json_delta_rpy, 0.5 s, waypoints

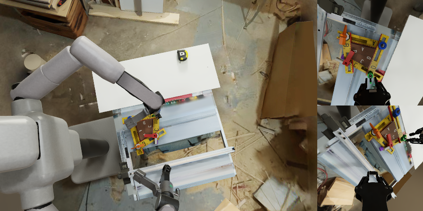R 462 -209 106, 11 36 -93, 58 73 35, 23. L 480 79 72, 2 0 -100, -33 95 -1, 27. Camera 460 -84 1135, 4 18 -98, 97 -23 0

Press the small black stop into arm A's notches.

{"right": {"position": {"x": -79.8, "y": 62.5, "z": -5.7}, "rotation": {"roll": 11.8, "pitch": 21.6, "yaw": -17.3}, "grip": 0.00}, "left": {"position": {"x": 0.0, "y": 0.1, "z": 0.1}, "grip": 0.40}}
